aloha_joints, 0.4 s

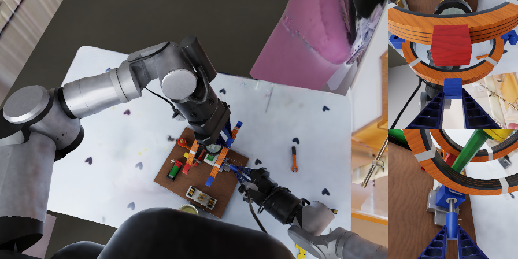R joints -41 -59 88 -87 125 24 54, 362 -110 51, 47 77 -43, 84 -23 49, 15. L joints -78 40 -56 -84 100 74 -41, 378 -50 264, -13 -48 -87, 96 -27 1, 24. Camera 140 -12 915, 36 8 -93, 23 -97 0
[-1.359, 0.705, -0.972, -1.467, 1.754, 1.290, -0.715, 0.23, -0.709, -1.029, 1.540, -1.518, 2.183, 0.412, 0.934, 0.14]

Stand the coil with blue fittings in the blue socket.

[-1.360, 0.705, -0.971, -1.467, 1.754, 1.291, -0.715, 0.00, -0.711, -1.023, 1.544, -1.508, 2.184, 0.414, 0.936, 0.00]
